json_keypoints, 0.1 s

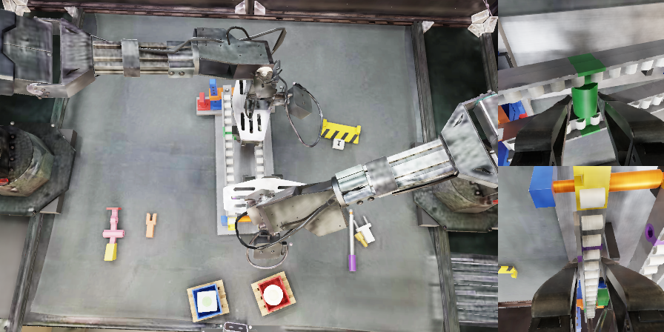R -25 -39 75, 43 5 -90, -7 100 2, 20. L 76 7 87, -15 12 -98, -99 -8 14, 26. Camera -209 -11 784, 29 0 -96, 3 -100 1
{"right": {"points": [-76.8, -44.6, 183.5, -23.7, -59.3, 75.0, -26.6, -19.0, 75.7]}, "left": {"points": [94.4, -7.5, 204.4, 53.5, 5.0, 90.0, 98.6, 8.5, 83.4]}}

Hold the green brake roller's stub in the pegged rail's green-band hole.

{"right": {"points": [-74.7, -41.6, 183.6, -22.7, -45.1, 75.0, -24.0, -25.2, 75.6]}, "left": {"points": [94.3, -7.4, 203.6, 46.1, 4.6, 90.3, 106.0, 9.3, 81.6]}}
